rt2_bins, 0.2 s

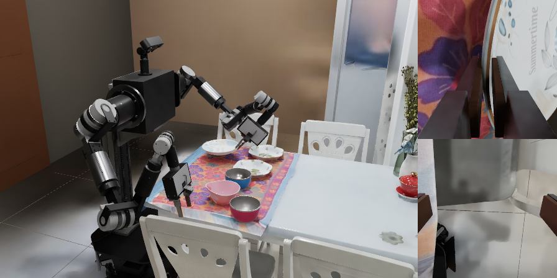R 403 -472 65, 21 1 -98, 0 -100 -1, 74. L 433 184 88, -61 -6 -79, -79 -9 61, 6. Camera 940 -1681 836, -32 88 -34, 94 34 0

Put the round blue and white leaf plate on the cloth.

0 128 128 128 128 128 128 0 122 109 125 131 117 146 255
